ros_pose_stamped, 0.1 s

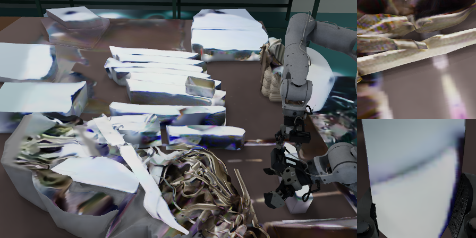R 332 27 65, 4 42 -91, 99 -13 -1, 57. L 464 248 113, 82 -12 -56, -12 -99 2, 121. Camera 695 974 864, 4 -82 -57, -100 -5 0
right_pose: {position: {x: 0.3318, y: 0.0267, z: 0.0652}, orientation: {x: -0.734, y: -0.644, z: -0.159, w: 0.147}}
right_gripper: {position: 0.0568}
left_pose: {position: {x: 0.4640, y: 0.2484, z: 0.1131}, orientation: {x: 0.882, y: -0.050, z: 0.466, w: 0.039}}
left_gripper: {position: 0.1206}

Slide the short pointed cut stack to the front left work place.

right_pose: {position: {x: 0.3359, y: 0.0671, z: 0.0702}, orientation: {x: -0.724, y: -0.652, z: -0.166, w: 0.153}}
right_gripper: {position: 0.0164}
